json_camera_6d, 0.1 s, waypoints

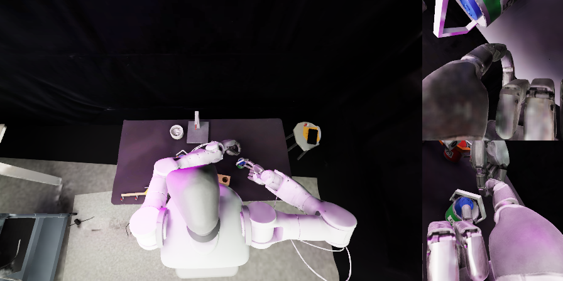R 215 146 1156, -78 -48 41, -8 -57 -82, 43, tips -45 -71 196, -42 -127 200, -24 -81 96, -2 -80 90, 17 -88 80. L 193 79 1264, 71 54 46, 20 -77 60, 0, tips -35 93 180, -36 104 186, -24 86 93, -4 87 86, 15 92 76. Camera 1267, 2 -36 -93
{"right": {"position": [0.215, 0.146, 1.156], "rotation": [-0.623, 0.671, -0.403, -0.083, -0.568, -0.819], "gripper": 0.043, "thumb": [-0.045, -0.071, 0.196], "index": [-0.042, -0.127, 0.200], "middle": [-0.024, -0.081, 0.096], "ring": [-0.002, -0.080, 0.090], "little": [0.017, -0.088, 0.080]}, "left": {"position": [0.193, 0.079, 1.264], "rotation": [-0.680, 0.335, 0.652, 0.196, -0.774, 0.602], "gripper": 0.000, "thumb": [-0.035, 0.093, 0.180], "index": [-0.036, 0.104, 0.186], "middle": [-0.024, 0.086, 0.093], "ring": [-0.004, 0.087, 0.086], "little": [0.015, 0.092, 0.076]}}

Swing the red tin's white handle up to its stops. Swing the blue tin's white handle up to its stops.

{"right": {"position": [0.215, 0.146, 1.156], "rotation": [-0.620, 0.673, -0.405, -0.081, -0.568, -0.819], "gripper": 0.045, "thumb": [-0.045, -0.071, 0.196], "index": [-0.042, -0.127, 0.200], "middle": [-0.024, -0.081, 0.096], "ring": [-0.002, -0.080, 0.090], "little": [0.017, -0.088, 0.080]}, "left": {"position": [0.184, 0.082, 1.254], "rotation": [-0.681, 0.336, 0.651, 0.195, -0.773, 0.603], "gripper": 0.040, "thumb": [-0.040, 0.084, 0.185], "index": [-0.039, 0.112, 0.190], "middle": [-0.024, 0.086, 0.093], "ring": [-0.004, 0.087, 0.086], "little": [0.015, 0.092, 0.076]}}
